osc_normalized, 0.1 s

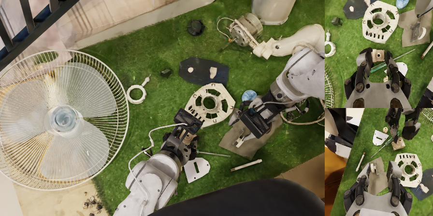R 318 -247 90, -26 72 -64, 94 34 0, 48. L 356 -119 55, 45 -57 -68, -79 -62 0, 33. Camera 188 12 1074, 25 -8 -96, -31 -95 0

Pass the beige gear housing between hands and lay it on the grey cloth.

[0.047, 0.013, 0.005, 0.061, 0.021, -0.075, 0.08, 0.002, -0.001, -0.012, 0.000, 0.000, 0.000, 0.47]
